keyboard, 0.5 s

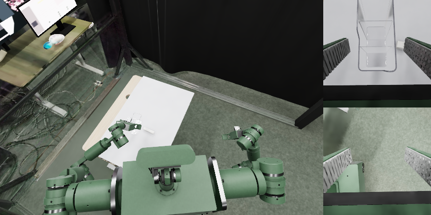R 418 1092 462, -1 96 30, 100 -1 6, 85. L -218 1170 608, 16 85 51, 96 0 -29, 85. Camera 1265, -1 84 54, 100 2 0

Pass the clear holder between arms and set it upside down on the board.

R> a1 L> d4 f22 w14
